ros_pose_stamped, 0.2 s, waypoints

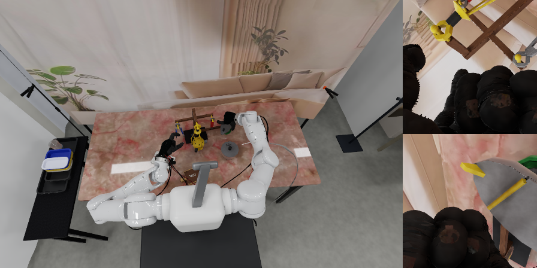R 639 -257 146, 17 -5 -98, -57 -82 -6, 87, tips -29 -92 205, -23 -206 202, 8 -122 130, 21 -120 123, 32 -118 111. L 428 73 307, 34 -94 5, 94 34 0, 48, tips -18 113 192, -15 175 195, -1 122 125, 9 123 120, 18 125 101. Camera -197 -17 1426, 50 -3 -86, -9 -100 -2
right_pose: {position: {x: 0.6394, y: -0.2572, z: 0.1458}, orientation: {x: -0.951, y: 0.298, z: -0.088, w: 0.004}}
right_gripper: {position: 0.0874}
right_thumb: {thumb_x: -0.0288, thumb_y: -0.0920, thumb_z: 0.2046}
right_index: {index_x: -0.0227, index_y: -0.2061, index_z: 0.2020}
right_middle: {middle_x: 0.0084, middle_y: -0.1217, middle_z: 0.1295}
right_ring: {ring_x: 0.0213, ring_y: -0.1203, ring_z: 0.1232}
right_little: {little_x: 0.0315, little_y: -0.1178, little_z: 0.1112}
left_pose: {position: {x: 0.4276, y: 0.0734, z: 0.3070}, orientation: {x: 0.398, y: 0.564, z: -0.417, w: 0.592}}
left_gripper: {position: 0.0482}
left_thumb: {thumb_x: -0.0180, thumb_y: 0.1130, thumb_z: 0.1917}
left_index: {index_x: -0.0152, index_y: 0.1754, index_z: 0.1949}
left_middle: {middle_x: -0.0008, middle_y: 0.1217, middle_z: 0.1254}
left_ring: {ring_x: 0.0088, ring_y: 0.1229, ring_z: 0.1198}
left_little: {little_x: 0.0178, little_y: 0.1248, little_z: 0.1005}

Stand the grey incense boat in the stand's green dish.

right_pose: {position: {x: 0.6319, y: -0.2674, z: 0.1816}, orientation: {x: -0.950, y: 0.295, z: -0.101, w: 0.009}}
right_gripper: {position: 0.0892}
right_index: {index_x: -0.0226, index_y: -0.2060, index_z: 0.2020}
right_middle: {middle_x: 0.0082, middle_y: -0.1217, middle_z: 0.1294}
left_pose: {position: {x: 0.4275, y: 0.0735, z: 0.3067}, orientation: {x: 0.398, y: 0.564, z: -0.416, w: 0.592}}
left_gripper: {position: 0.0500}
left_index: {index_x: -0.0151, index_y: 0.1753, index_z: 0.1949}
